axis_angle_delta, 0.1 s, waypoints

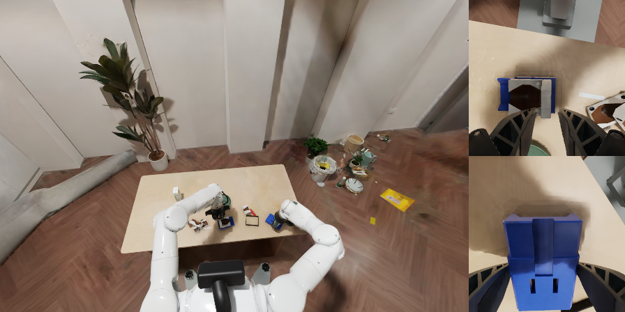R 462 -333 25, 17 19 -97, -76 66 0, 64. L 472 30 102, -10 -3 -99, -21 98 -1, 24. Camera -78 -30 1257, 68 -5 -73, -7 -100 0

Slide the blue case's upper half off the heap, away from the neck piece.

right position: -0.1 -0.1 -0.5; rotation: -0.63 0.55 -0.55 0.3; gripper: 2.2
left position: 0.0 0.1 -0.1; rotation: -0.45 0.71 0.54 0.7; gripper: 2.4
